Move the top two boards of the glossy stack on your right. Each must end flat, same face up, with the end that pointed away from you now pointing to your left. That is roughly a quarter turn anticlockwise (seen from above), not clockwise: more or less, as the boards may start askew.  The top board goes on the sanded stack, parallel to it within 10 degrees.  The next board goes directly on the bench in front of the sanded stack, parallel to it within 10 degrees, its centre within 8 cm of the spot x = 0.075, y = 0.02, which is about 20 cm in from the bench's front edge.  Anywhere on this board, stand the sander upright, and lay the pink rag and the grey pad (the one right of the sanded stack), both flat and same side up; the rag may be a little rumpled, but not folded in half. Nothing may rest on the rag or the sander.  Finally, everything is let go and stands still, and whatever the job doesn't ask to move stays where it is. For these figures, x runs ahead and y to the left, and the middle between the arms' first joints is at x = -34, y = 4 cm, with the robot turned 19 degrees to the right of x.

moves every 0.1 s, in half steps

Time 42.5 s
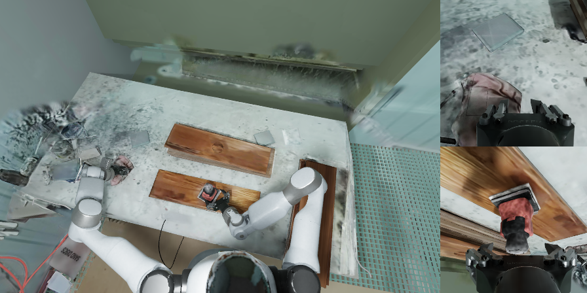C561 R489800342456560567417501444094e590705324 L360824387518585550595499468041e382705285

R478532532 L501544497
R477530537 L501542497499496503500e516518521
R477530534 L499534498e516512521
R479528534e476510506 L499532494
R485522524e478504505 L495522496
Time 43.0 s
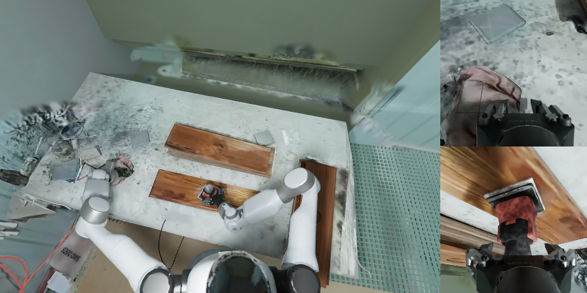C561 R484807351456560567417501444094e585708325 L361832388517584551595500470041e385709289

R489514517 L496516493
R495508507499500498460 L498514492498500501460
R498506501499500498460 L498512492498500501460e507502510
R499500498500500500460 L500510491496502500471e507500510
R499500498498500501460 L502508490496502502489
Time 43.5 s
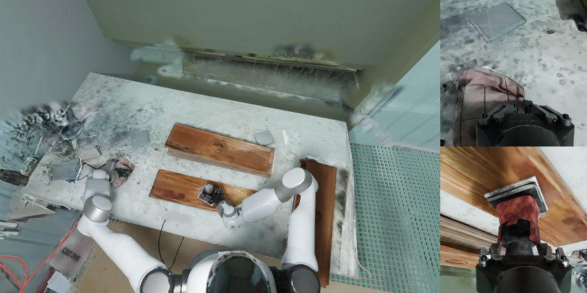C561 R483809352457560567417502444064e584709326 L361833388517584551595500469011e386710290

R496500497498500501460 L499506494498500501490
R496500497501500502460 L499506494498500501490
R498500496501500502460 L499506494498500501490
L499506494
L500504496
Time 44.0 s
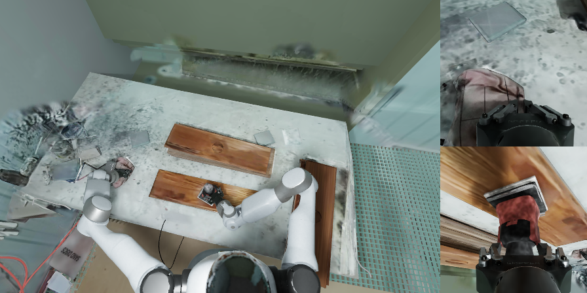C561 R483809352456560567417501444064e584708326 L361833388516584551595500470011e385709289

L498504496
L498502496
L498502496
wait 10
R500488500 L501492497
R500474500 L504482495
R506444515 L516462496
R510412540 L526442502
R519388578508502503490 L554434503503498496491
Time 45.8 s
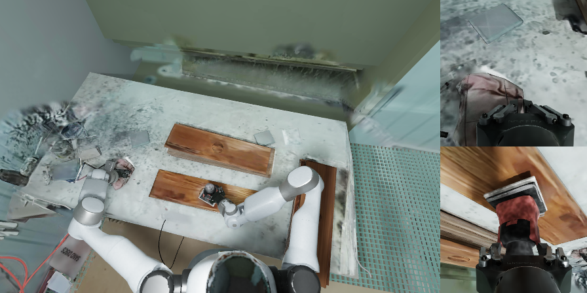C561 R485801352456563564418501443064e589702324 L363826384514586549595501470010e382701285

R529386598506500503490 L576440498503494496491
R545392614508504503490 L605456494504482495491
R550394625508508503490 L622466495504470495491
R553418635508512503490 L639476492502460495491
R557434642511518503490 L641476498504452495491
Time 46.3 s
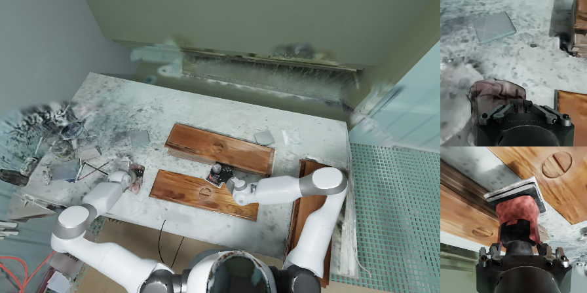C561 R496784375458563565416500446064e603688318 L384819381498585552600502500010e377691276

R564456647510524502490 L639484494503462496491
R565466649507526501490 L633488491502474495491
R566468651507526501490 L619492489503486496491
R566470651507526501490 L612498486
R564470647507526501490 L606502487
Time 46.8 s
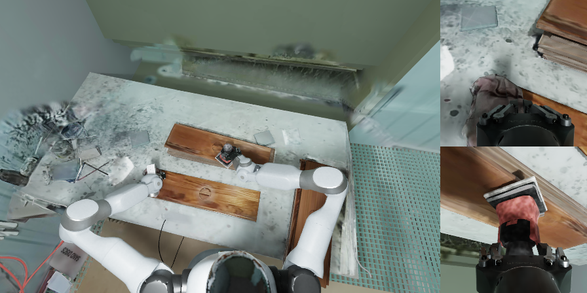C561 R512783406473564572407501464064e602689318 L414819377490585551598501517010e382691284

R565468649508526503490 L602504487
R568466650508528503490 L594508489
R571466648509528500490 L587510490
R571464648509526500490 L563504496
R571464648507526501490 L546500501
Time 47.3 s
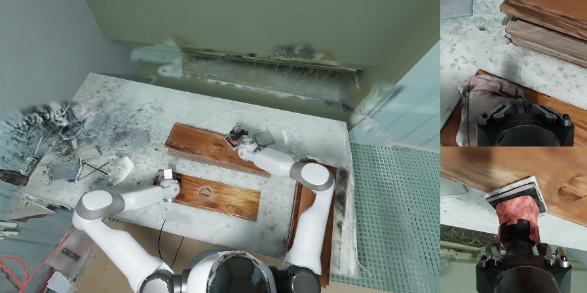C561 R527784437488563576401501483064e593695323 L433823372491585551599501517010e388693293

R571462643507528501490 L522496507e504510507
R571460639509528500490 L509492509e500506500
R557462608509520500490 L501490511
R546462578507514501490 L501492511
R531466547507510501490 L501492511
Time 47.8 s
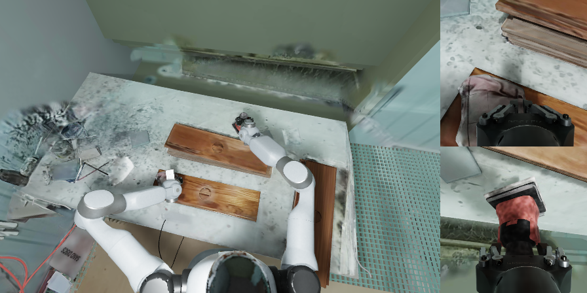C561 R537784459499563578400501497064e580703327 L435823372491585551599501517010e388695293

R519464528507506501490 L499490512
R512466519506504499490 L500492509
R512466519506504499490 L499494507
R513466520506504499490 L500498504
R515466519504504500490
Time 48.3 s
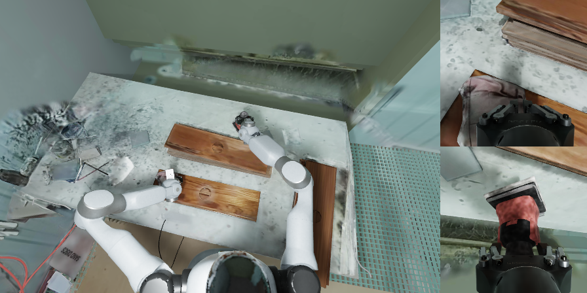C561 R538783460500562578400501499064e579703327 L435822373491585552599500517010e388694293

R513470516
R507478510
R503488505
R501496502
R503496501
hold
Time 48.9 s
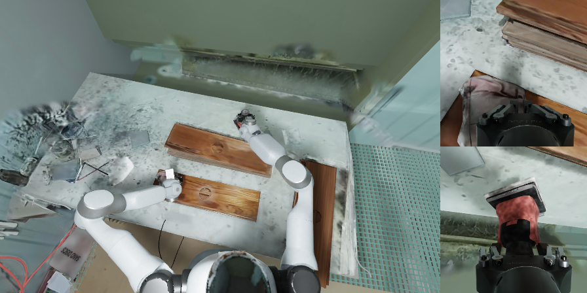C561 R539780462501561579400501500064e579702327 L435822373491585552598500517010e389694294

hold
hold
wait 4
R503524501 L505504497
R505546502500502500490 L510510497
R506588499 L517520493
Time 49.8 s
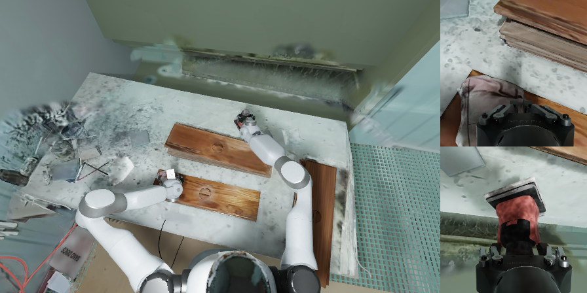C561 R540784463501560580400501501064e577706327 L437823373491585553599499517010e390695295

R500618496 L522526491
R499622494 L524528490
R503612496 L525528491
R505576502 L517524493e525504525
R507552501 L512518493e523498522
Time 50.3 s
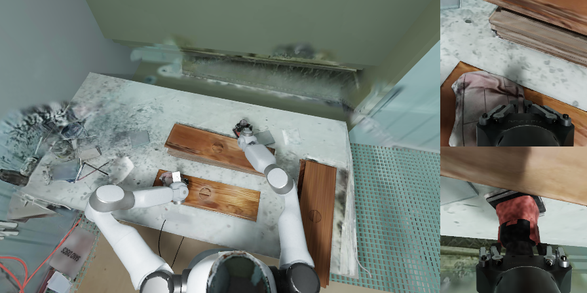C561 R539808462501561579400501501064e569722326 L443829372491584553598499518010e394698300

R507530501 L503510494498500501527
R509520500502498499490 L499506494498500501527
R522512500502488499490 L496506493498500501522
R538508500500482500490 L494506492498498501508
R559504500499482498490e546480501 L500500491e511486508
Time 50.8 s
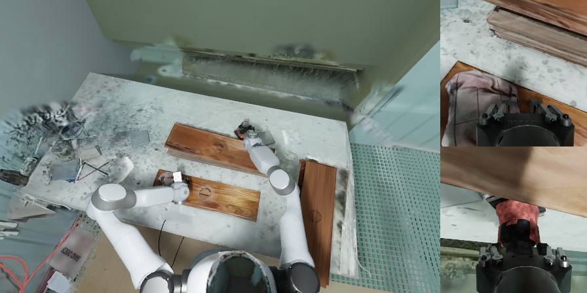C561 R544812462493561579400500491064e572724325 L444829372491584553598499518035e396697301

R561496504501482497490e541480501 L503492489e511482508
R556496504503482496490 L515478490498502501505
R555500501502486499490 L521468489
R557500501500490500490 L519452492
R560498502500492500490 L514442497
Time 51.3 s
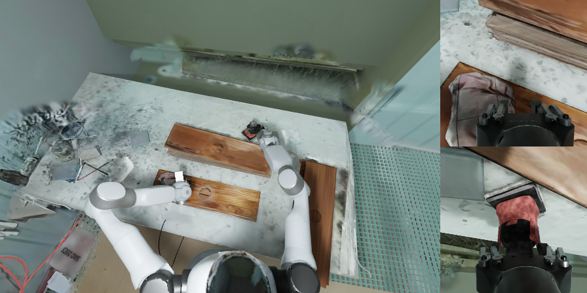C561 R556810462482561577403501477064e581722325 L447821370491585552598500518040e395691300

R562502501500494500490 L478440498
R562508497 L450442495
R560508498 L413450489
R555506498 L400456487
R557506497500504500490 L391460485
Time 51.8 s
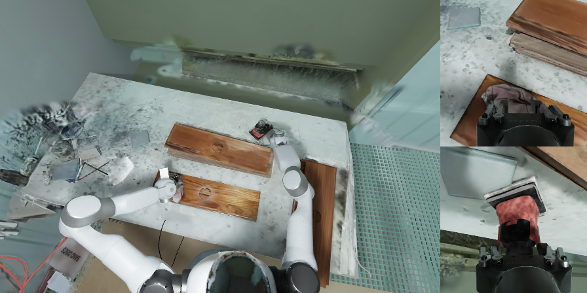C561 R569810462480561577403501475064e585723323 L428808368491585552598500517040e383685283

R559508496500508500490 L394458488e435508390
R554506496500512500490 L393456491e441522384
R549506494500514500490e513486500 L392456489
R541508492500514500490e512482501 L414464496
R540508490498514496490 L435474496
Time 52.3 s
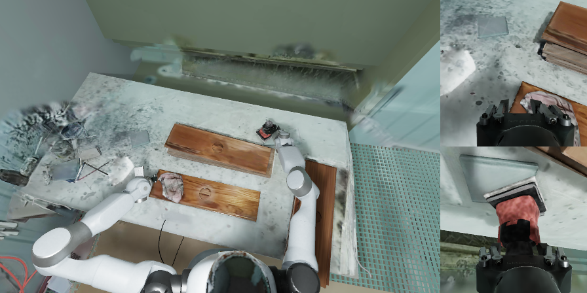C561 R581810462489560579401501486064e589720323 L404798365491585552598500517040e371689258

R543508491499516498490 L468486499
R543506491498516501490 L489496501
R534506491498514501490
R527506490500512500490
R512506493
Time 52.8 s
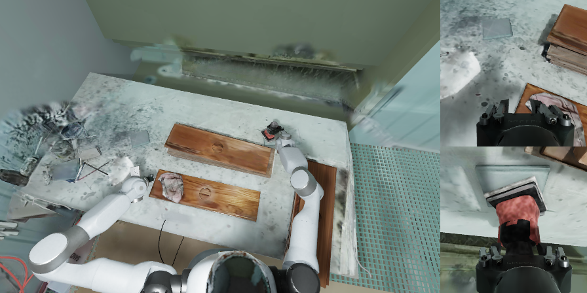C561 R589810461499560580400502497064e592718322 L401797365491585552598500518040e370690254

R503506496
R503506496
R503506496
R501506497
R501506497
R501506497
R501506497
R501506497
R501506497
R501506497
R501504497
R501504497
R501504497
R501504497
R499504498
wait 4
R510502497498504501490
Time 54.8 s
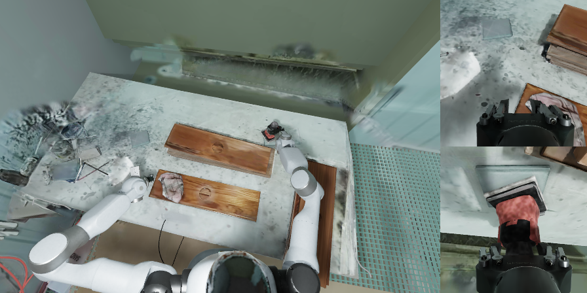C561 R590810461499560580400501498064e592718322 L401797365491585552598500518040e370690254

R518502495498508501490
R531502490500516500490
R542504485500522500490
R543504479498524501490
R541502479498524501490
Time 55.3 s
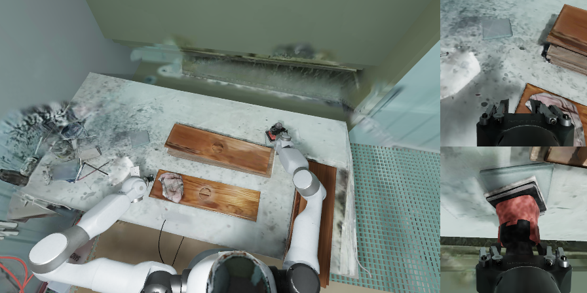C561 R598810458513560579401501515064e594717322 L401797365491585552598500518040e370690254

R538502478498526501490e496482505
R535504477498528501490e489484506
R531504472498528496490
R524504469499528498490
R519504467498526501490
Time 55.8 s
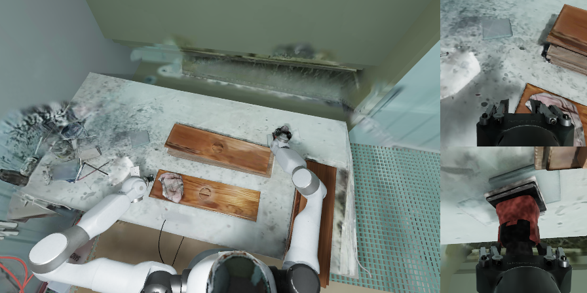C561 R608810452534560573409501541064e593714323 L401797365491585552598500518040e370690254

R514504466498526501490
R510504463498522501490
R507504462498518501490
R504506460498516501490e497478504
R504506460498514501490e497474504
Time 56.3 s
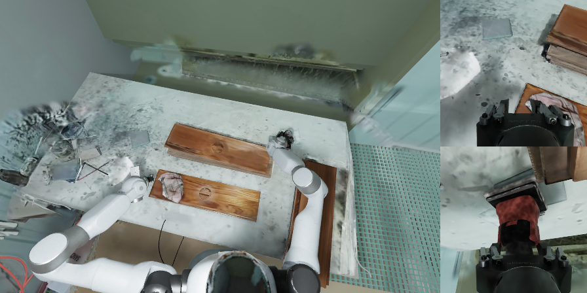C561 R613810443547560565419500559064e593711323 L401797365491585552598500518040e370690254

R500506457497510499490
R499506455498510501490
R501508454496510502490
R501508454496510502490
R498508454498508501490
